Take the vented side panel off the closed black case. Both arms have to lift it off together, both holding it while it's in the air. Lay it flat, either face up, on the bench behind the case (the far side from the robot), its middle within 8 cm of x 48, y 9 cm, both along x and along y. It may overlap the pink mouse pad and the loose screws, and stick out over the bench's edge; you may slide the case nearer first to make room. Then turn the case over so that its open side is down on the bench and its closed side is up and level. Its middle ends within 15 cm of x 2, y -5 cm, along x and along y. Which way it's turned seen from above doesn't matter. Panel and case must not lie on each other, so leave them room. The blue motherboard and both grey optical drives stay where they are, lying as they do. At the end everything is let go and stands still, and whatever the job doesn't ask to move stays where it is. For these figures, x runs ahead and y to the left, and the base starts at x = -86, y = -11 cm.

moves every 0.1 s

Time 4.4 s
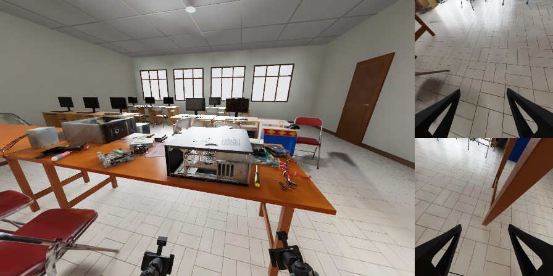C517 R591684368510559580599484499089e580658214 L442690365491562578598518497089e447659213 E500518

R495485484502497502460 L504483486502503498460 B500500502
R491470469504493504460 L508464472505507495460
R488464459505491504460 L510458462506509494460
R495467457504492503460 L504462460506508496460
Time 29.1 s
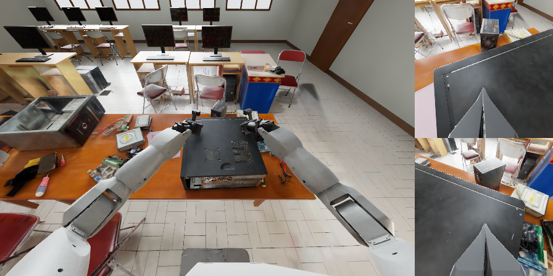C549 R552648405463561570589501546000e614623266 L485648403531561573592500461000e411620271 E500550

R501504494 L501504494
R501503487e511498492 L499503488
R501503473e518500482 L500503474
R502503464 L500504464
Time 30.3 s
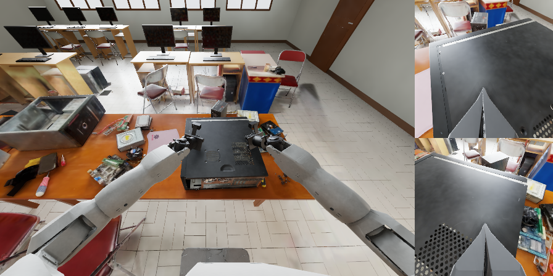C549 R554648379464560572589500545000e630624247 L487648376532560573592499460000e398621255 E500550

R501504473e515493485 L498505475e486494487
R498504471e518491484 L500505472e485494486
R501503482 L500503482
R501502486 L499502486
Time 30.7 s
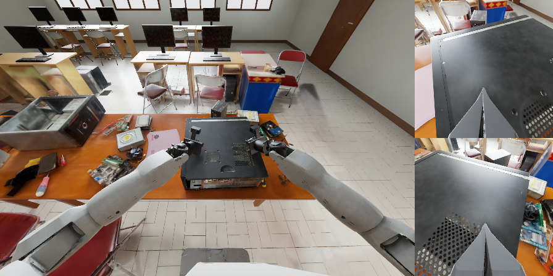C549 R554648371464560571589500545000e634622243 L487648369532560573592500461000e394620251 E500550

R500501485 L499501486
R499501486 L500501488
R500492491e511489500 L499492492
R500482494e512486505 L500483494e493490503
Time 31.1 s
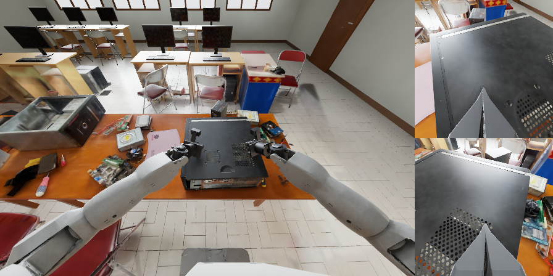C549 R553648368464561571589501545000e636621241 L487648365532561572592499460000e393620249 E500550

R500484496 L500486496e494491504
R500489501 L498490502
R499497500 L498497502
R499499499 L499498501
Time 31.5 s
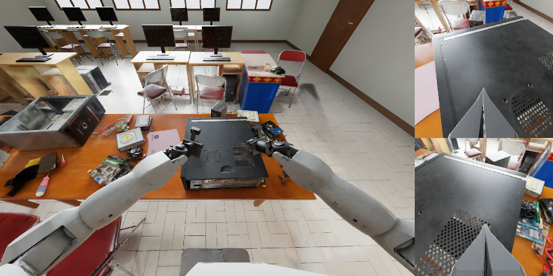C549 R554644367464561571589500545000e638618242 L487645364532561572592499460000e392618250 E500550

R498500498 L499498501
R498500498 L499498501
hold
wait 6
R500505500 L500506500
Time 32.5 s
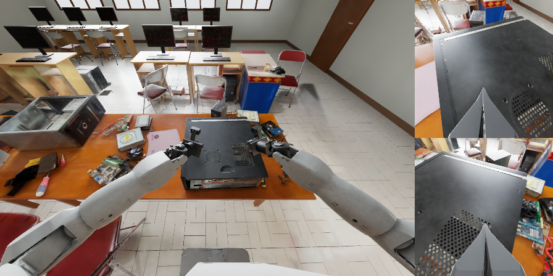C549 R554644367464561570589500545000e638618242 L487644364532561572592499460000e392618250 E500550

R500512500 L500513500
R500514500 L500515499
R500512500 L501511498
R499508501e503495503 L501509498
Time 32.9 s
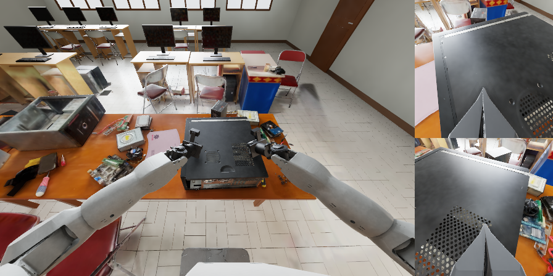C549 R554648367464560571589500545000e638619241 L485648366531561573592501461000e392618249 E500550

R500510501e503494503 L501510498
R501509493 L502510491
R503509486 L502509484
R501509478 L502509475
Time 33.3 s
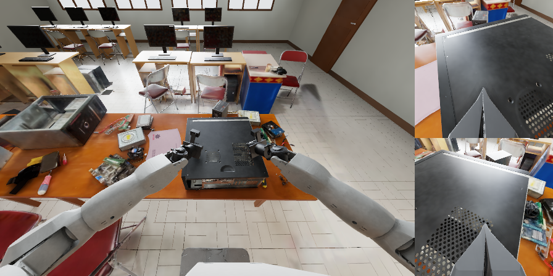C549 R554648366464559573589499545000e640618240 L486648364530559575592501462000e391619248 E500550

R500509472497500500500 L503509470
R501509471497500499500 L502510471497501500500
R501509475497499499500 L502509475
R502509480497499500500e510491491 L502509478
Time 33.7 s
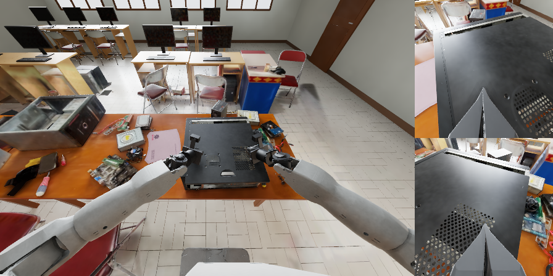C549 R553648358464558573589499545000e643617235 L486648356531559575592501461000e389618244 E500550

R502509486497500500500 L502509484
R502508488497500499500 L502509486
R501508487497499499500 L501509486
R501509486497499499500 L501509484
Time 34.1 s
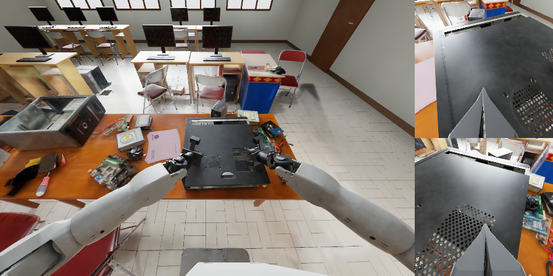C549 R554648355464559573589499545000e645615234 L487648354531559575592501461000e388618242 E500550

R502509486497500499500 L501509484
R501508487497500499500 L501509484
R501509487497499500500 L501509485
R501509490497499500500 L501509488
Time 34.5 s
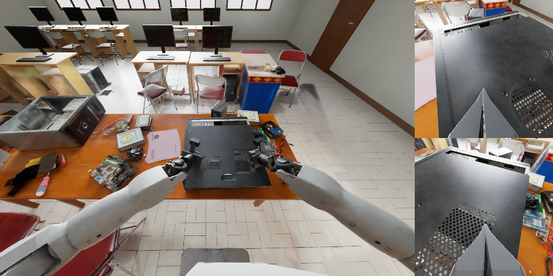C549 R554648352464558573589499545000e646614232 L487648351531559575592501461000e387618240 E500550

R501508492497500499500 L501509491
R501508494497500499500 L501508492
R500509494497499499500 L501509492
R501509495497499499500 L501508493
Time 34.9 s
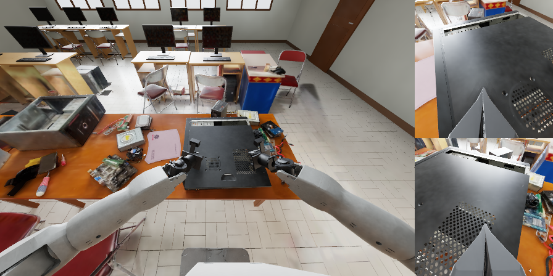C549 R554648352464559573589499545000e646614232 L487648350531559575592501462000e387618240 E500550

R501508495497500499500 L501508493
R501508495497500499500 L501508493
R501509494497499499500 L501508493
R500509494497499500500 L501508493
R501509495497500499500 L501508494
R501509495497500499500 L501507494
R501509495497500499500 L501507494
R501509495497499499500 L501507494
R501509495497499499500 L501507494
R501508495497500499500 L501507494
R501509495497500499500 L501507494
R501508495497500499500 L501507495
R501509495497499500500 L501507495
R501509495497499500500 L501506495
R501508495497500499500 L501506495
R501508495497500499500 L501506495
R501509495497500499500 L501507495
R501509495497500499500 L501506496
R500509495497500500500 L501506496
R501509495497500499500 L501506496
R501509495497500499500 L500506496
R501509495497500499500 L501506496
R502509486497500499500 L501506486
